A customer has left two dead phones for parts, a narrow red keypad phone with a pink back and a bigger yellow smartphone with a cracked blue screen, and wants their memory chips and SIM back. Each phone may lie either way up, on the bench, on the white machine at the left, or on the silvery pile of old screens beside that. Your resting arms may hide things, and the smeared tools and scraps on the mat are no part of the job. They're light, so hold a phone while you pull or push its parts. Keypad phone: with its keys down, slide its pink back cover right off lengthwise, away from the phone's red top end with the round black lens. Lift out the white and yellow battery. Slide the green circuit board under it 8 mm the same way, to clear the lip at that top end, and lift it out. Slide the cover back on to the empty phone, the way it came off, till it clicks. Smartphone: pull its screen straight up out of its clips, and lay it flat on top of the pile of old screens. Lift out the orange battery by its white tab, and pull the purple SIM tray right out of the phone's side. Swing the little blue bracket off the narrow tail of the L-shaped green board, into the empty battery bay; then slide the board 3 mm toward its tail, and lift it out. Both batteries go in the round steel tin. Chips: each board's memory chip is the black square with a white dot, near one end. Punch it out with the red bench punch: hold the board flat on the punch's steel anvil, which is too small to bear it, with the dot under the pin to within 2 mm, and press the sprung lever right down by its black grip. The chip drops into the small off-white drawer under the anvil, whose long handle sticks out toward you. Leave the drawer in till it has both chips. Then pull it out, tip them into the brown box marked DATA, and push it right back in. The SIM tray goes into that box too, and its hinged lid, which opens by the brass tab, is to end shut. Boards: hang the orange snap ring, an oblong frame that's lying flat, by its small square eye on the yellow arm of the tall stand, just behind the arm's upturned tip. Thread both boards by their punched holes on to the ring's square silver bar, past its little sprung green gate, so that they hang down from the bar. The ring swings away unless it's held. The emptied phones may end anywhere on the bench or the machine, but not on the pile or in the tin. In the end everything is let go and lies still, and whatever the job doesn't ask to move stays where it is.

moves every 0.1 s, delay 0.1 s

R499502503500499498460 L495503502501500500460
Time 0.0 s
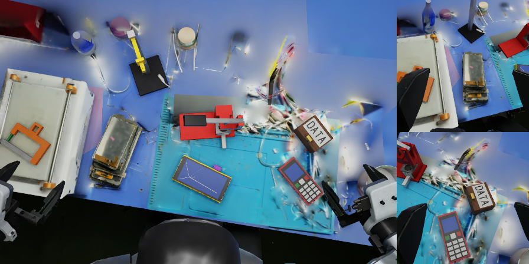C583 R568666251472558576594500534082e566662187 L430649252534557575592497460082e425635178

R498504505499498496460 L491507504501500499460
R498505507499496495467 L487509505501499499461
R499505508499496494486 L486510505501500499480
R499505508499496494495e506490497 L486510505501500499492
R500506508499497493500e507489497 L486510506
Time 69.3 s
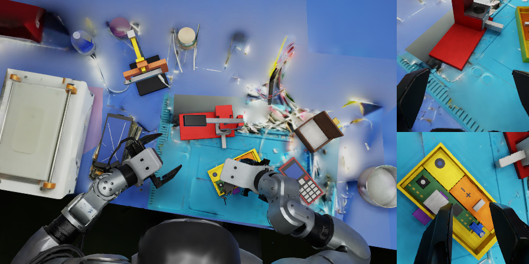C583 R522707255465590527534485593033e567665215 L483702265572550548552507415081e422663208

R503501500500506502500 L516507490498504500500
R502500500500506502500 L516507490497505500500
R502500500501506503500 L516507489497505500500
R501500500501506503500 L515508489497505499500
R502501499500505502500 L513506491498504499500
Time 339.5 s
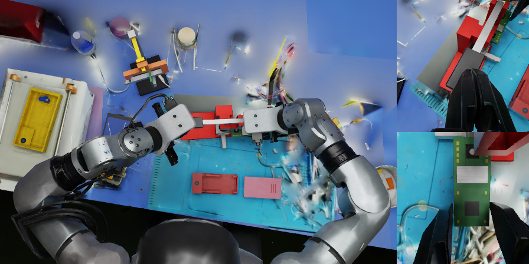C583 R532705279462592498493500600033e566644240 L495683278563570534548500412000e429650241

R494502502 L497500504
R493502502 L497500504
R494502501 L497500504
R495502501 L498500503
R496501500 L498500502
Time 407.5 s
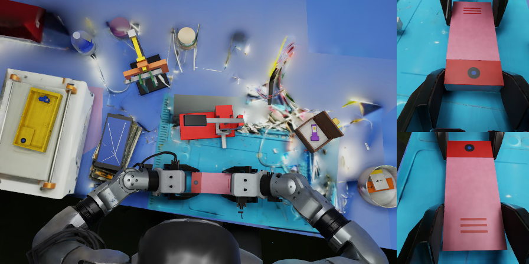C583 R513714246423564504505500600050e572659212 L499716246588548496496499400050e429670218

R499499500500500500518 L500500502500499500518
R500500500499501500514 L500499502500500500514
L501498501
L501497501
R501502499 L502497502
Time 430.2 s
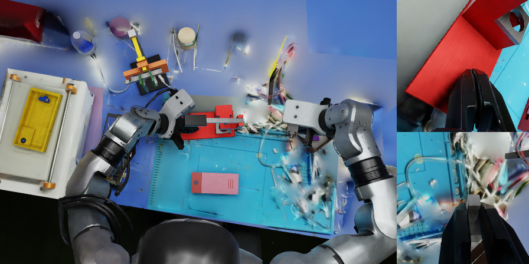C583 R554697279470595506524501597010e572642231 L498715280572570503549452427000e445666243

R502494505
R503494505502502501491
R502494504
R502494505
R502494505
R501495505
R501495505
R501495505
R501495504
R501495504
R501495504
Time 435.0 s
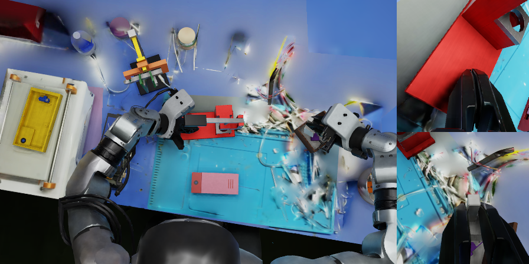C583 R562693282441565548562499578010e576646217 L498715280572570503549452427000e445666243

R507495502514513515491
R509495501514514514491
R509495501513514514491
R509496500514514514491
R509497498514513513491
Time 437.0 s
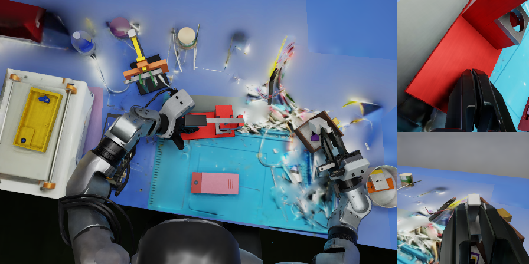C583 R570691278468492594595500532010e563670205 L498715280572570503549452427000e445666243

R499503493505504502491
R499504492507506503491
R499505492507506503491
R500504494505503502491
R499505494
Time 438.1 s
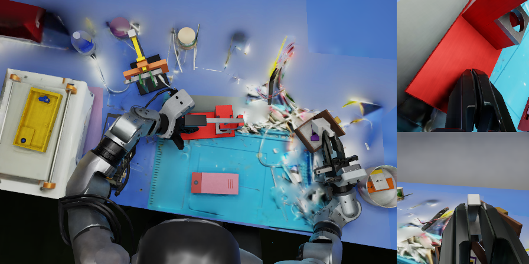C583 R571691276476480595597500525010e558674208 L498715280572570503549452427000e445666243

R495504497
R495505497
R495505497
R495505497
R495505497
R495505497
R495505497
R495505496
R495505497
R495504497
R495504497
R495504497
R495505497
R495505496
R495505496
R495505497
R495505497
R495505497
R487497492498498499491
R480489488498497497491
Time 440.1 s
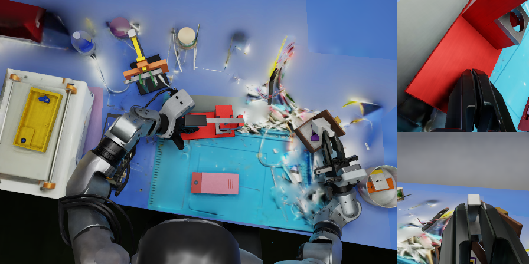C583 R572690276478480595598500522010e559673207 L498715280572570503549452427000e445666243

R470489492498490490491
R467492500499486486491
R478500500498490489491
R479503497498490487491
R479505496497489485491
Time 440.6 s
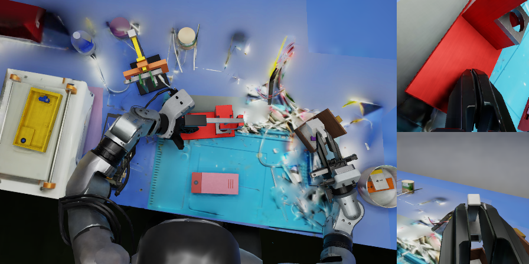C583 R565686275465486593593485533010e563669200 L498715280572570503549452427000e445666243

R476504496497486480491
R475505495497485480491
R475506494498485480491
R475507493498486480491
R482506493498490487491
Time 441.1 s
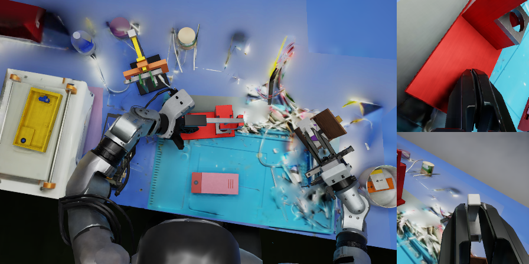C583 R557685275447501585577460549010e568665201 L498715280572570503549452427000e445666243

R482506493498491487491
R482507493497490486491
R484506493498491488491
R484507492498491488491e502496495
R483508491498491486491e502495494
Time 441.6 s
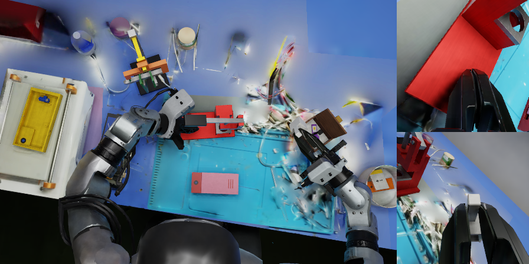C583 R551686275438513577561447558010e571661201 L498715280572570503549452427000e445666243

R486506492498492488491
R485506492498491487491
R485505492499491486491
R486505492499492487491
R485506491499492487491
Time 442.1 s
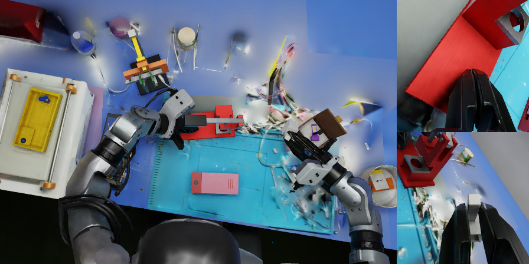C583 R546687273433527570543437565010e573658200 L498715280572570503549452427000e445666243

R485507490499491486491
R487506491499492487491
R486507491499492487491
R485507490499492486491
R486507490499492488491
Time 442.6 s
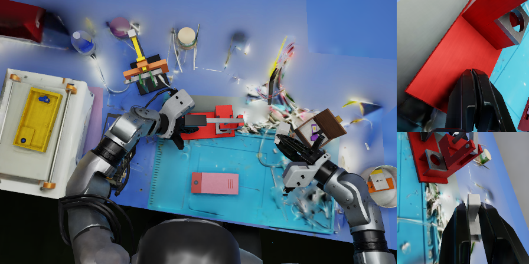C583 R540688271432542561519430569010e575655200 L498715280572570503549452427000e445666243

R486508489499492487491
R486509488498491486491
R486508488498491487491
R486510487498491487491
R485510487499491487491
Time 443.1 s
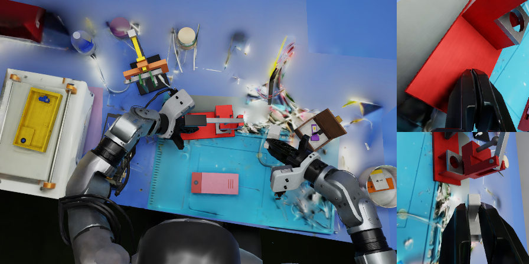C583 R535690269435555553497429570010e576652201 L498715280572570503549452427000e445666243

R486510487499491487491
R486510486499491487491
R486511486499490486491e499504502
R487510486499491487491e498505502
R487511487499491487491
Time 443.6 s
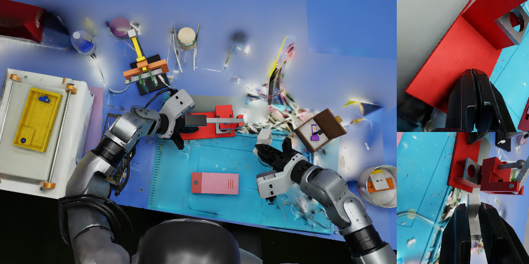C583 R529692266441567546474431567010e576652203 L498715280572570503549452427000e445666243

R487512485499490486491
R487511486499491487491
R488512485499490487491
R487513485500490486491
R489512486499491488491
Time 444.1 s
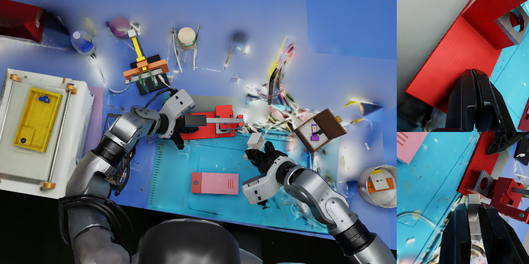C583 R525694263449576540454437562010e575654206 L498715280572570503549452427000e445666243

R488513486500490487491
R488513486500488485491
R489511487500490488491
R490513486500489488491
R490515486501488486491
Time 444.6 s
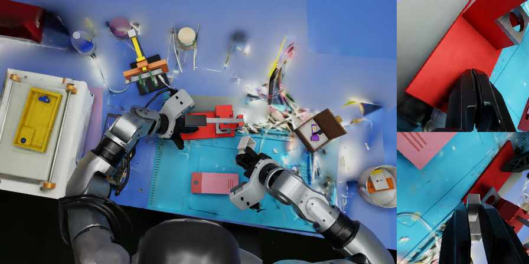C583 R520698260461585535432448552010e573658213 L498715280572570503549452427000e445666243

R488515487503484483491
R489515487503484482491
R491515489503483482491
R491515490504483483491
R495513491502488488491
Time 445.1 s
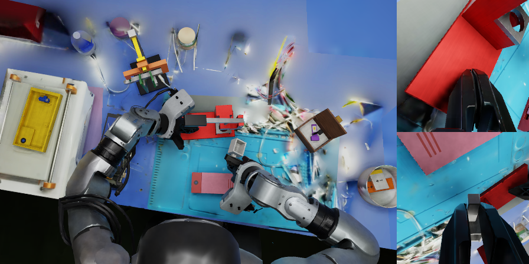C583 R516703259475591534412464531010e569662219 L498715280572570503549452427000e445666243

R496512492503488488491
R496511494504487487491
R495509495503489490491
R496510495503489490491
R497510496504489489491
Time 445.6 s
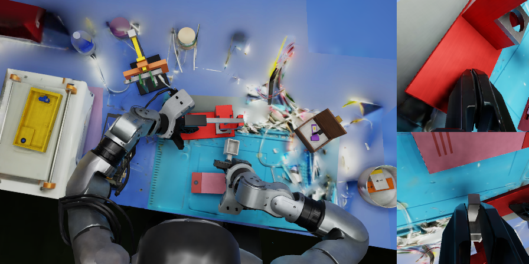C583 R515706258485592536404478517010e565663224 L498715280572570503549452427000e445666243

R495509496504489490491
R496508497504489490491e494499511
R497508497504489491491e495497511
R497508497504490491491
R498509495502492493491
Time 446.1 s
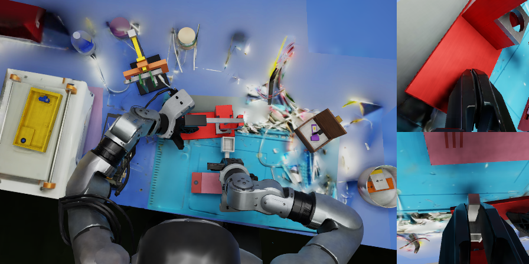C583 R515708260493590542400491501010e563663228 L498715280572570503549452427000e445666243

R498507496501494495491
R498507496500496497491
R497507496500497499491
R496507496500497499491
R496506496500497499491
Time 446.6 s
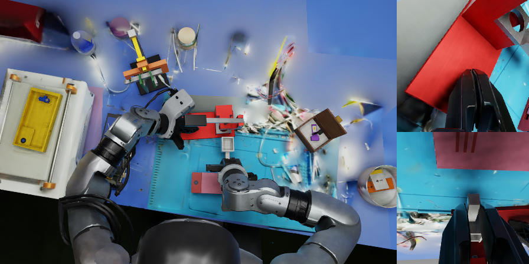C583 R515710261496590543400496497010e562663229 L498715280572570503549452427000e445666243

R496507495500497499491
R496507496500497500491
R496507496500496500491e498498504
R496507495499497499491e498498504
R496507495
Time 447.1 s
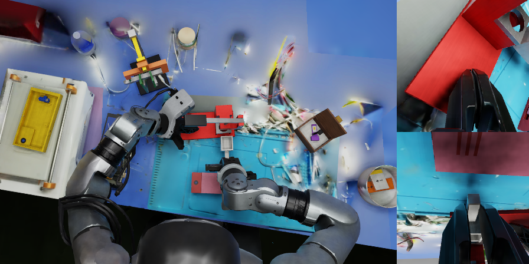C583 R515711262496589545400498495010e562663229 L498715280572570503549452427000e445666243

R496506493
R497504494
R496503494
R496503494
R496502494
R496502494
R496502495
R496502494
R496502494
R496502494
R496502494
R496502495
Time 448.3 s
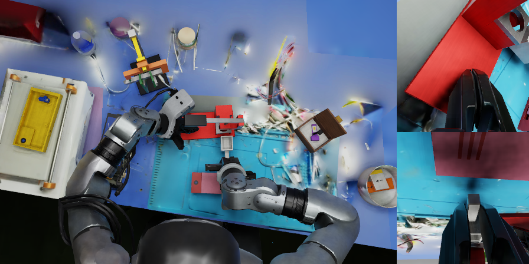C583 R515713261497590544400499495010e562663230 L498715280572570503549452427000e445666243

R497502496
R498501497
R498501497
R498501497
R498501497
R498501497
R498501497
R498500498
hold
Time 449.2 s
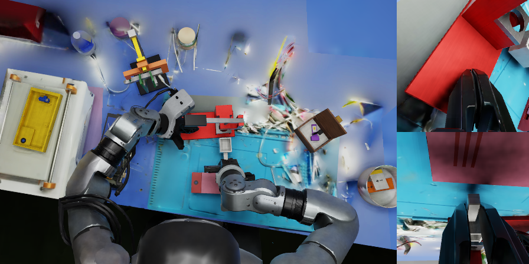C583 R514713260496590544400498494010e561663230 L498715280572570503549452427000e445666243

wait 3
R500501501501499500491
R500501503501498500491
R501501504502498500491
R502502505502498499491
R503502506
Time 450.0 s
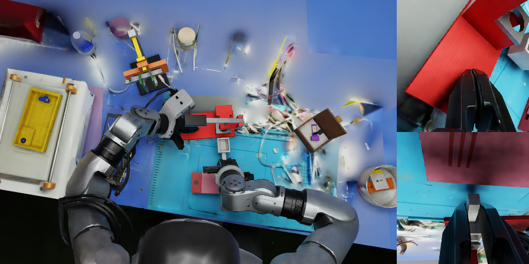C583 R513713261494589545400497492010e561663230 L498715280572570503549452427000e445666243

R503503506
R502503506
R502502506
R500501505
R499500505
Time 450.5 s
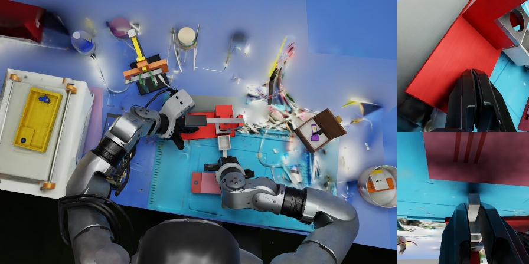C583 R514714262494589545400498491010e561663230 L498715280572570503549452427000e445666243

R499500505
R500500504
R501500504
R502500503
R503500504
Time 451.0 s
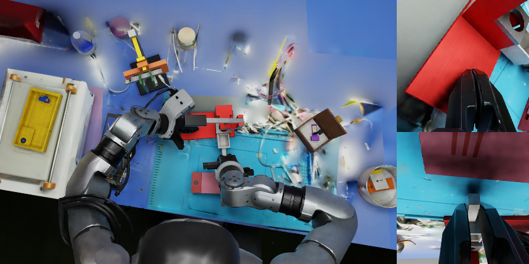C583 R513714263494589545400499491010e561663231 L498715280572570503549452427000e445666243

R504499504
R504499504
R504499505e502494505
R502499505e500494506
R501500506
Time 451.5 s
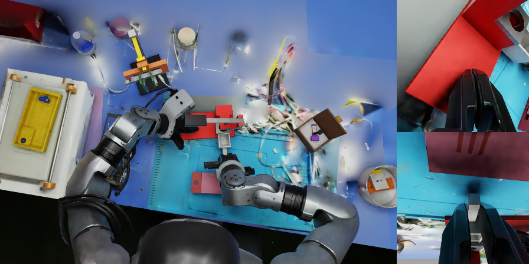C583 R514714264494589545401499490010e561662231 L498715280572570503549452427000e445666243

R500500506
R500500506
R500499504
R500499503
R500499503
